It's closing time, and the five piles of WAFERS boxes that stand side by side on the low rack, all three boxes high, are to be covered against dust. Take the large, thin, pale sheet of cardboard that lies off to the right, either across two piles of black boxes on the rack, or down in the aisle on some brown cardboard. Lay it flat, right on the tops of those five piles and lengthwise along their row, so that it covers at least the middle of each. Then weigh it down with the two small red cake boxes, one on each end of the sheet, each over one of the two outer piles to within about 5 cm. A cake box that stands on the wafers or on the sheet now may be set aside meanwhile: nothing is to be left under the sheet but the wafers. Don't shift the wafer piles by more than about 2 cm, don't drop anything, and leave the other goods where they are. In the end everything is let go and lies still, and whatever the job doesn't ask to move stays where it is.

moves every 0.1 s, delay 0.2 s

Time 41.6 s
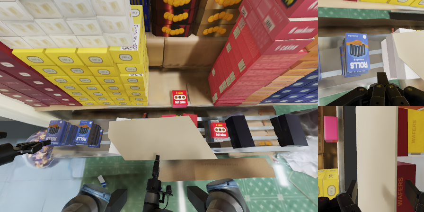C568 R501701248515534593501594466070 L372654265540583539592463485000

R498488486499500500500
R498484487498500500500
R499463493494500500500
R501447497490499500500
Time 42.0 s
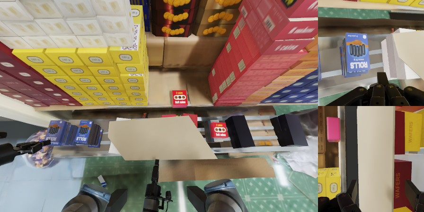C568 R500698243515534593501594465070 L372654265540583539592463485000

R503442504489496498500
R506450508491492496500
R509461514494487494486
R511465517495484493486
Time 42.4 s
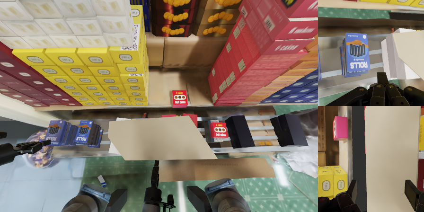C568 R501679243512545589505589454070 L372654265540583539592463485000

R512471519496482492477
R513473520496481492490
R514475521497480492481
R514475521497479492489
